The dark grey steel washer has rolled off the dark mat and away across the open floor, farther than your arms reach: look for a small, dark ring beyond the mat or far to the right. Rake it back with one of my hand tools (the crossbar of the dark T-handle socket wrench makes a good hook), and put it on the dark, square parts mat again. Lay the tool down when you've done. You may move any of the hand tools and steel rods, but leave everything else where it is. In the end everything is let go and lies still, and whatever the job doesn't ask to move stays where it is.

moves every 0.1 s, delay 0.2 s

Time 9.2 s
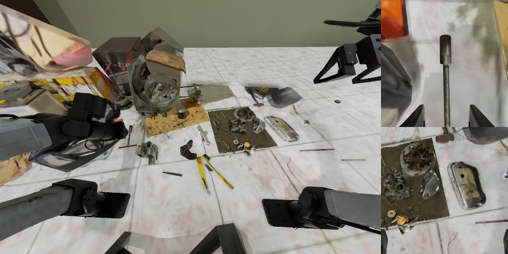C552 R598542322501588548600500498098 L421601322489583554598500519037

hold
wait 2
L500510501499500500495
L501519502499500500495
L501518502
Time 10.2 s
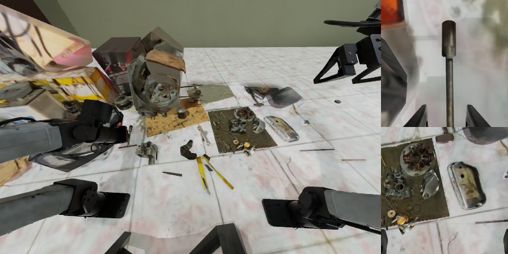C552 R598542322501588548600500498098 L420608321488585552598502520033

L501504506
L501503506
L501503506
L501506504
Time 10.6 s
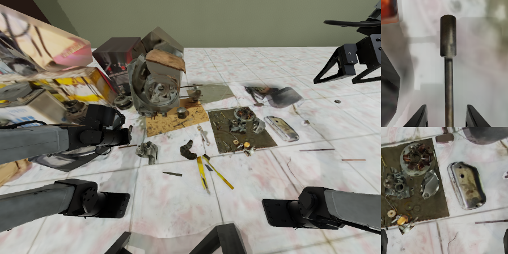C552 R598542322501588548600500498098 L420612322488584553598501520033

L500508503
L500506503
L500503503
L501500504
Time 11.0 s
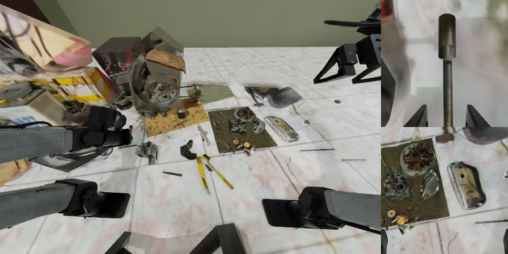C552 R598542322501588548600500498098 L420615323488584553598501520033

L501498503
L501499502
hold
hold
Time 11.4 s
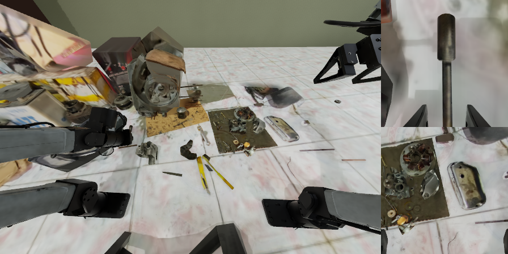C552 R598542322501588548600500498098 L420615323488583554598501520033

L500499501500500500467
L500499501500500500467
L500500501500500500486
L500500501500500500493
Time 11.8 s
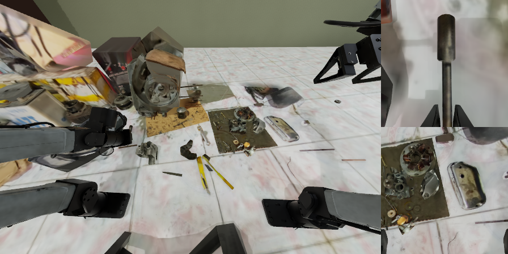C552 R598542322501588548600500498098 L420615323488583554598501520011

L500499501500500500493
L500499501500500500493
R493503499501497500500 L501486500500503500493
R485507497503494500500 L503472500500505500493
R476510495505489500493 L505458501500508500493
